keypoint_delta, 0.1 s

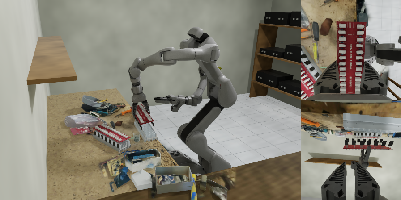R 46 709 1941, -94 -14 -32, 32 7 -95, 34. L -66 772 1798, 14 99 6, 94 -15 29, 105. Camera 915, 0 34 94, 100 0 0

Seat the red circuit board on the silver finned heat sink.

R504502505499502505501502496 L504509498466504488541494511
